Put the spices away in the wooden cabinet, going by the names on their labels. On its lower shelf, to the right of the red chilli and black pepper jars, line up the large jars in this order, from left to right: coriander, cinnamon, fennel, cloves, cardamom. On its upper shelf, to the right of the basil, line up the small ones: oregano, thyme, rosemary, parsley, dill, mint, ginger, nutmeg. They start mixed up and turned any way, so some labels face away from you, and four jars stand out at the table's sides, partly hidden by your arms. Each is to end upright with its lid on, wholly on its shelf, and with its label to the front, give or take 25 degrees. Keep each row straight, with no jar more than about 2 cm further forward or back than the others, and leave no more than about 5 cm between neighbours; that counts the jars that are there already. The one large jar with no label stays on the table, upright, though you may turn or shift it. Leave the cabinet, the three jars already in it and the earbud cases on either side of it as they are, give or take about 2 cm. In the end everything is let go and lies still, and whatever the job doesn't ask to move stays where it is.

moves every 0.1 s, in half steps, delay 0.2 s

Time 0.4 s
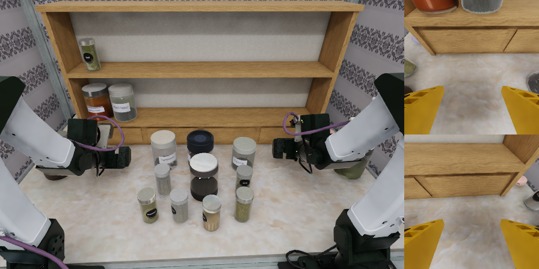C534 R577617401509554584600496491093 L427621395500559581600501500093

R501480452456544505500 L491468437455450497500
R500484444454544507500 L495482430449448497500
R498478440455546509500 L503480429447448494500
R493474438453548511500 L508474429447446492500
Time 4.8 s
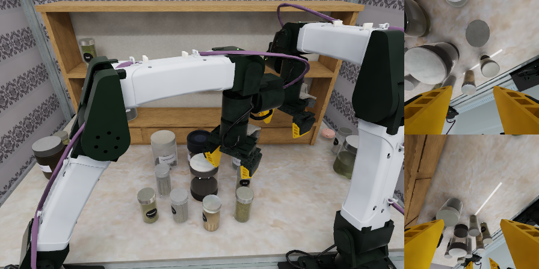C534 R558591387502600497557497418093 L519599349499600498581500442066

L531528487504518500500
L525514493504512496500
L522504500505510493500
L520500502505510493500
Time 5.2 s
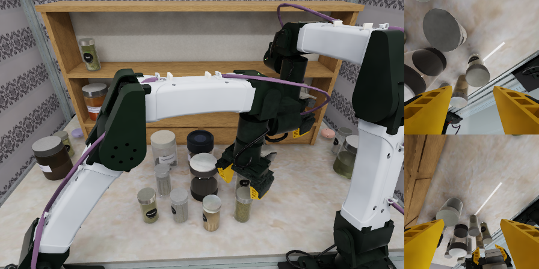C534 R558591387502600497557497418093 L524607345496600497573501432066

L520500502505508493500
L520500502505508493500
L518502502505508493500
L514504501504506496500
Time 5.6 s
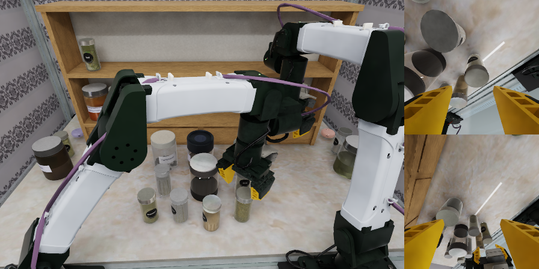C534 R558591387502600497557497418093 L525607345496600497572501431066

L508504503
L502504504
L498504504
hold
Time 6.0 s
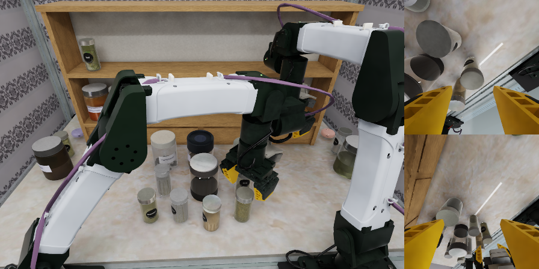C534 R558591387502600497557497418093 L527607344499600499570500429066

hold
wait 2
R521488512513486489500 L515520506503498492500
R543476524524472477500 L534538515508498483500
R544480515522472478500 L525562509507498487500
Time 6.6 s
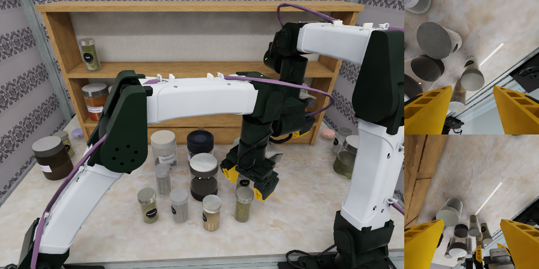C534 R558591387502600498557497418093 L527607345499600499570500428066

R540484500514480480500 L515566506503498492500
R531488489507488487500 L494552497500498500500
R525494487503492490500 L479540490497498506500
R521496488501494492500 L479522490497498506500
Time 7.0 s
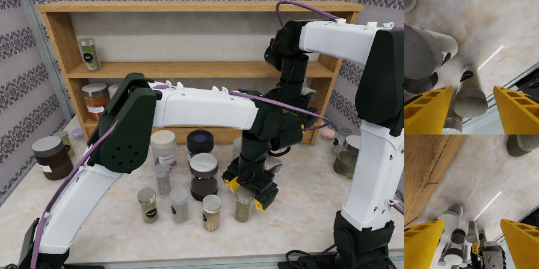C534 R561590390508600505564499423093 L529616346501600501570500428066

R519496488501496494500 L485510494
R517496488501496494500 L492502497500498502460
R517496488501496494500 L492500497500498500460
R515494490 L491502495498498502460
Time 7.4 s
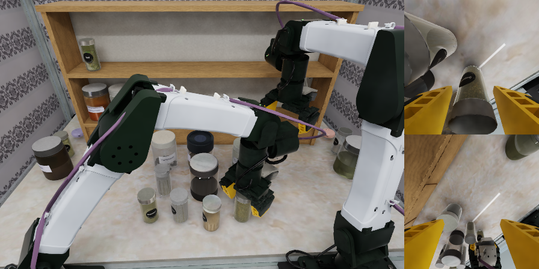C534 R562590389510599506565498424093 L527621345499600500570501428056

R512494495 L491502495498498502460
R506496497 L491502495498498502460
L491500495498498502460
L472474487495500511490
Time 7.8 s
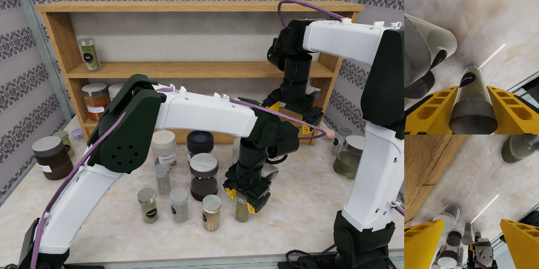C534 R564589388512599507566497425093 L528621345499600500570501428043

L454448481492500519490
L454408481492500519490
L466368485493500513490
L506370503502500496490
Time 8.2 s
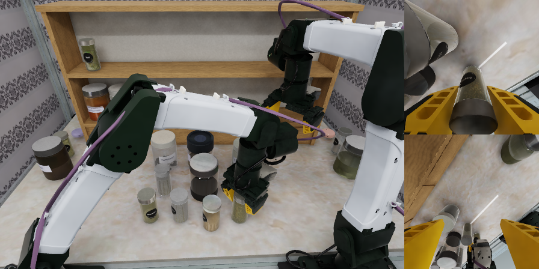C534 R564589388512599507567497425093 L525620344495600498570502428043

L521402510505498487490
L506452503
L494484497
L492492497497500506490
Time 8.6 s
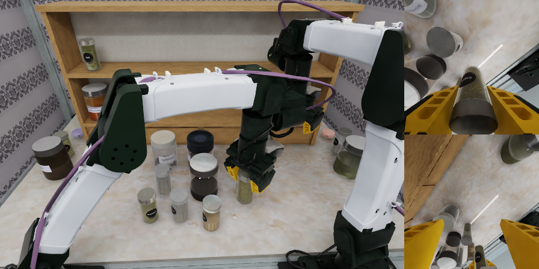C534 R564589388512599507567497425093 L528603345501600501570500428043

L496492498
L498490498
L500488500
L500488500
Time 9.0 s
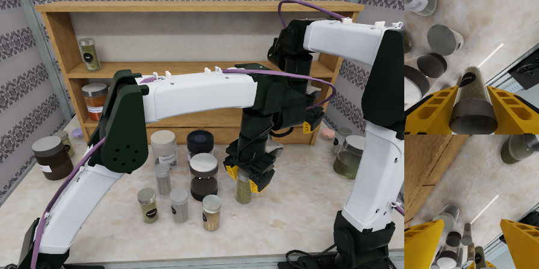C534 R564589388512599507567497425093 L527603345499600500570501428043

L498492498
hold
hold
hold
